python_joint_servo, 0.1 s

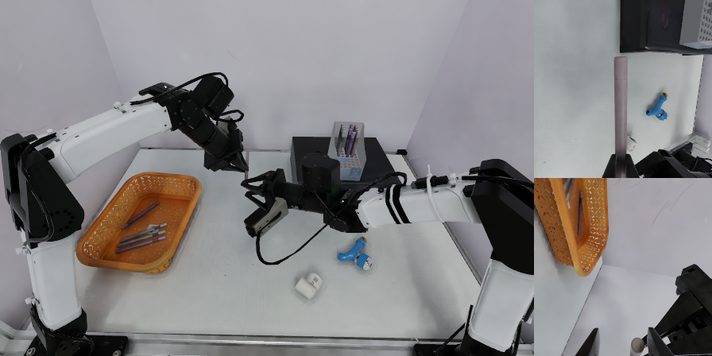R joints 53 105 64 30 -15 -99, 294 60 226, 37 91 -19, -2 22 98, 34. L joints -37 111 113 -61 17 -47, 350 73 246, 22 -53 -82, 1 -84 54, 7. Camera -169 10 668, 75 1 -66, 2 -100 1
right.servo_j([0.929, 1.830, 1.119, 0.516, -0.256, -1.721])
right.gripper.move(0.034)
left.servo_j([-0.648, 1.929, 1.971, -1.067, 0.302, -0.813])
left.gripper.move(0.007)

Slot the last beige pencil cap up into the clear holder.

right.servo_j([0.930, 1.825, 1.117, 0.523, -0.257, -1.719])
right.gripper.move(0.033)
left.servo_j([-0.648, 1.940, 1.975, -1.080, 0.299, -0.816])
left.gripper.move(0.000)
